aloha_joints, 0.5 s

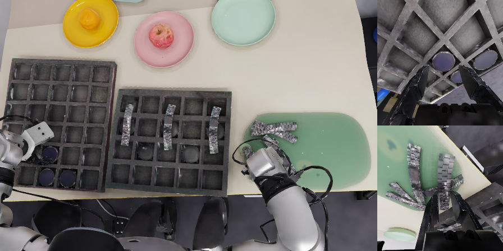R joints -92 -88 96 -11 -102 -62 -18, 225 -261 44, 5 -2 -100, -63 77 -5, 21. L joints -75 83 -81 24 -24 37 -70, 256 351 54, -1 0 -100, -74 -68 1, 57. Camera 147 -203 867, 22 16 -96, 2 -99 -16
[-1.312, 1.445, -1.405, 0.417, -0.415, 0.654, -1.213, 0.70, -1.614, -1.529, 1.680, -0.197, -1.782, -1.080, -0.312, 0.26]

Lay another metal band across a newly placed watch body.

[-1.312, 1.445, -1.405, 0.417, -0.415, 0.654, -1.213, 0.71, -1.805, -1.325, 1.643, -0.079, -0.797, -1.240, 0.507, 0.12]
